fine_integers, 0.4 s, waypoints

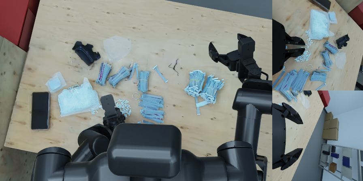R 482 -335 224, 79 22 -57, 27 -96 1, 105. L 230 115 32, 41 10 -91, 25 -97 0, 13. Camera 87 19 1496, 16 -1 -99, -4 -100 0
48220,-33516,22383,-26522,-3743,-13933,10520,23024,11490,3159,-29930,-3838,-6581,1315

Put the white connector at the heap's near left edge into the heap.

48220,-33516,22383,-26522,-3743,-13933,10520,23424,11513,1867,-29908,-3837,-6612,1188
